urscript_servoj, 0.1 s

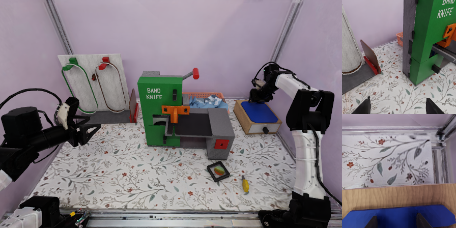R joints -6 141 131 -51 -5 -9, 591 -462 103, 52 2 -85, 4 -100 0, 44. L joints -4 36 32 -15 32 10, 252 293 252, 76 -59 -26, -62 -79 -1, 66. Camera -174 6 647, 77 1 -64, 0 -100 -1
servoj([-0.0996, 2.4530, 2.2881, -0.8978, -0.0903, -0.1507]) # right
rq_move(136) # right
servoj([-0.0654, 0.6243, 0.5641, -0.2681, 0.5571, 0.1730]) # left
rq_move(76) # left

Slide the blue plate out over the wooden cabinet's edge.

servoj([-0.0884, 2.4576, 2.2989, -0.8152, -0.0913, -0.1478]) # right
rq_move(77) # left
